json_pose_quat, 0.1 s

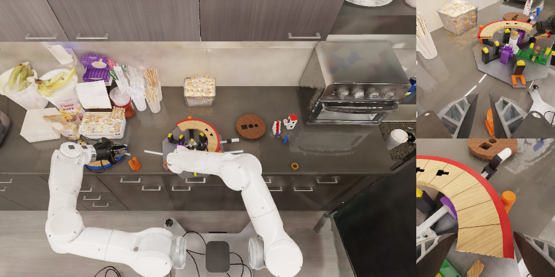R 483 36 79, 46 -45 -76, -69 -73 1, 70. L 470 423 175, 50 -61 -62, -78 -62 -2, 14. Camera -111 26 1234, 51 1 -86, 1 -100 -1
{"right": {"position": [0.483, 0.036, 0.079], "rotation": [0.132, 0.873, -0.346, 0.319], "gripper": 0.070}, "left": {"position": [0.470, 0.423, 0.175], "rotation": [0.183, 0.807, -0.395, 0.398], "gripper": 0.014}}

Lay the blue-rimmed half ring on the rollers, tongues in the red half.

{"right": {"position": [0.474, 0.044, 0.104], "rotation": [0.133, 0.873, -0.345, 0.318], "gripper": 0.078}, "left": {"position": [0.469, 0.437, 0.166], "rotation": [0.137, 0.813, -0.429, 0.370], "gripper": 0.055}}
